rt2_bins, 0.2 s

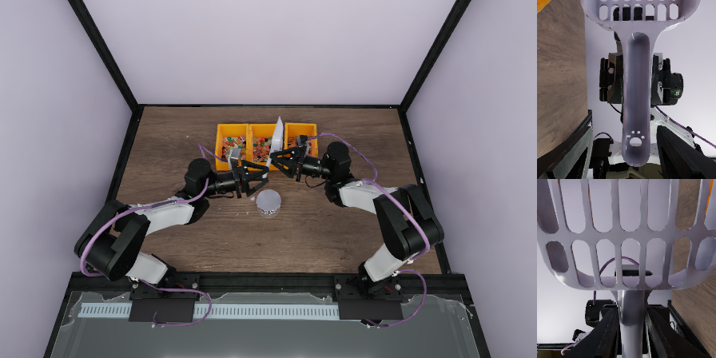R 322 -20 235, 25 97 -1, -2 -1 -100, 21. L 269 7 228, 24 -97 -3, 4 -2 100, 51. Camera -166 -5 953, 50 0 -86, 0 -100 0

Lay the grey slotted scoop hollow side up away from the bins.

0 128 128 128 128 128 128 255 129 127 127 128 128 128 122
